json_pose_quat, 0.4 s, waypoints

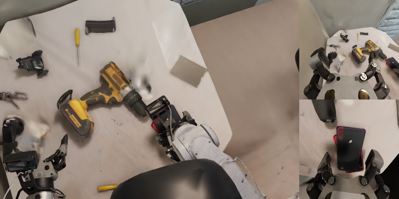R 293 -107 28, 33 11 -94, 28 -96 -1, 110. L 353 241 231, 95 -14 -29, -14 -99 2, 120. Camera 188 -1 1291, 16 -5 -99, -30 -95 0
{"right": {"position": [0.293, -0.107, 0.028], "rotation": [0.030, -0.975, -0.139, -0.172], "gripper": 0.110}, "left": {"position": [0.353, 0.241, 0.231], "rotation": [0.051, 0.801, -0.048, 0.595], "gripper": 0.120}}

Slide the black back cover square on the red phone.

{"right": {"position": [0.304, -0.106, 0.005], "rotation": [0.024, -0.979, -0.141, -0.146], "gripper": 0.104}}
